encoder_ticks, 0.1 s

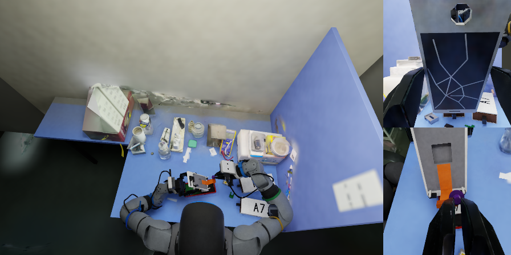R joints -51 -59 25 -15 37 39 74, 245 -63 198, -9 77 -64, 100 9 -4, 6. L joints -32 58 -75 2 -71 -62 -43, 216 29 193, 18 -88 44, -98 -21 0, 64. Camera 6 42 1026, 50 2 -87, 8 -100 2
1465,1375,2332,1882,2472,2497,2892,6,1679,2707,1191,2069,1240,1346,1563,64

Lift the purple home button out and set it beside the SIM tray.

1448,1357,2377,1904,2460,2473,2880,1,1661,2730,1187,2058,1250,1374,1574,52
